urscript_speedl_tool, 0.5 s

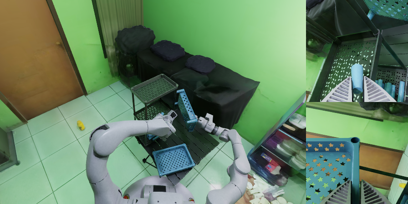R 279 957 803, -84 -7 54, 5 98 20, 13. L 79 877 709, -2 62 78, 68 58 -45, 17. Camera 1187, 2 72 70, 100 -2 0

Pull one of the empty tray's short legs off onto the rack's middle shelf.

speedl(in_tool([0.000, 0.000, 0.000, 0.00, 0.00, 0.00]), a=5) # right
rq_move(255) # right
speedl(in_tool([0.022, -0.022, 0.049, 0.00, 0.00, 0.00]), a=5) # left
rq_move(246) # left
